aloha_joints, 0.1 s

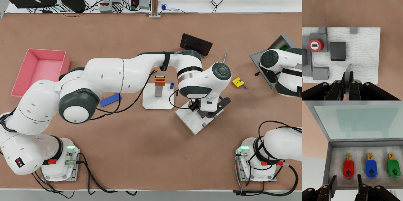R joints 2 -20 -6 -160 -83 129 -51, 411 -704 228, 29 -77 -58, 93 36 -1, 42. L joints -54 53 -35 -64 29 108 54, 206 -202 160, -1 0 -100, -63 78 1, 8. Camera -96 30 1036, 36 0 -93, 0 -100 0
[-0.951, 0.919, -0.610, -1.119, 0.501, 1.885, 0.947, 0.09, 0.030, -0.341, -0.097, -2.787, -1.443, 2.252, -0.887, 0.47]

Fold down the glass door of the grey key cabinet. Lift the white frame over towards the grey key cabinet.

[-0.950, 0.920, -0.607, -1.122, 0.504, 1.893, 0.929, 0.00, 0.030, -0.341, -0.097, -2.787, -1.443, 2.252, -0.885, 0.47]
